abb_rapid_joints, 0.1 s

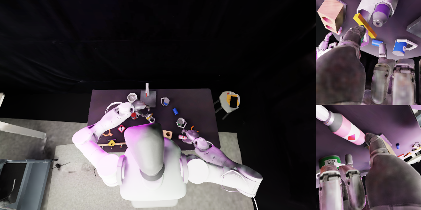R joints -70 -73 110 128 -116 -16 -12, 223 -256 56, 3 33 -94, -100 8 0, 48, tips -46 -69 196, -43 -131 201, -24 -81 96, -2 -80 90, 17 -88 80. L joints 70 -51 5 97 -101 11 9, 419 53 125, -22 -38 -90, 86 -51 1, 40, tips -45 72 188, -44 127 194, -24 86 93, -4 87 86, 15 92 76. Camera 41 -14 1267, 36 -2 -93, -3 -100 2
T_ROB_R: MoveAbsJ [-70.2,-73.3,109.6,128.5,-116.1,-15.7,-12.5], vmax, fine, tool0;
T_ROB_R: g_MoveTo 48.3;
T_ROB_R: Set_thumb [-46.4,-68.5,196.0];
T_ROB_R: Set_index [-43.1,-130.6,200.7];
T_ROB_R: Set_middle [-23.6,-80.9,96.2];
T_ROB_R: Set_ring [-1.9,-80.3,89.5];
T_ROB_R: Set_little [17.0,-87.7,80.3];
T_ROB_L: MoveAbsJ [70.4,-50.8,4.5,96.5,-101.2,11.4,8.7], vmax, fine, tool0;
T_ROB_L: g_MoveTo 40.0;
T_ROB_L: Set_thumb [-45.1,72.0,188.1];
T_ROB_L: Set_index [-44.0,126.8,193.7];
T_ROB_L: Set_middle [-24.1,86.5,93.1];
T_ROB_L: Set_ring [-4.5,86.7,86.1];
T_ROB_L: Set_little [14.6,91.8,75.9];

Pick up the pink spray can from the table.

T_ROB_R: MoveAbsJ [-66.2,-77.5,103.1,127.0,-115.3,-19.5,-15.0], vmax, fine, tool0;
T_ROB_R: g_MoveTo 50.5;
T_ROB_R: Set_thumb [-46.2,-69.0,195.9];
T_ROB_R: Set_index [-42.8,-129.8,200.7];
T_ROB_L: g_MoveTo 42.7;
